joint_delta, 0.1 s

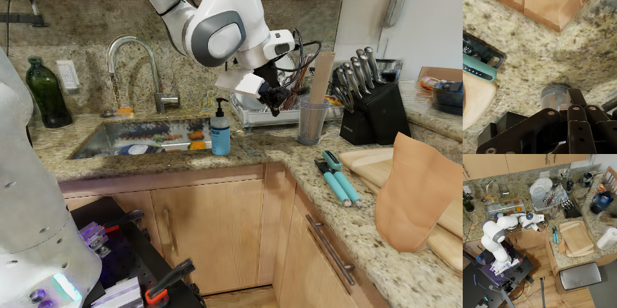R joints -14 -5 9 -145 14 171 -15, 575 -67 319, 51 -3 -86, 7 100 1, 0. Camera 39 -431 515, 62 63 -46, 71 -70 -1

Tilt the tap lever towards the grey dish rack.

R559480506544570421411500
